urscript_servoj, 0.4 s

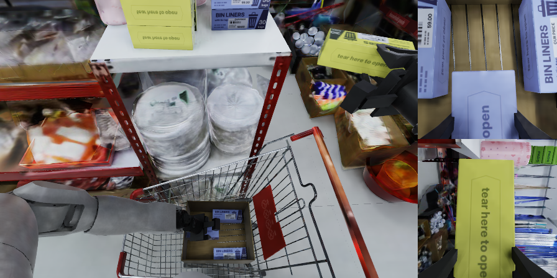R joints -86 -65 90 133 2 -39 -2, 560 -79 39, 87 49 -1, 1 0 100, 46. L joints 26 48 -89 -81 30 8 10, 340 165 -716, 18 -50 -85, -94 -34 0, 46. Torso joints -311. Base. Head 21 53. Camera 134 79 254, 56 22 -80, 36 -93 -1
servoj([-1.4986, -1.1431, 1.5662, 2.3294, 0.0406, -0.6762, -0.0281]) # right
rq_move(124) # right
servoj([0.4580, 0.8459, -1.5579, -1.4161, 0.5149, 0.1424, 0.1748]) # left
rq_move(124) # left
set_torso([-0.311])
set_base([0.000, 0.000, 0.0000])
set_head([0.3698, 0.9169])

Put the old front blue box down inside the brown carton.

rq_move(174) # right
servoj([0.4471, 0.8191, -1.5580, -1.3597, 0.5143, 0.0995, 0.1814]) # left
rq_move(174) # left
set_base([0.000, 0.000, 0.0007])
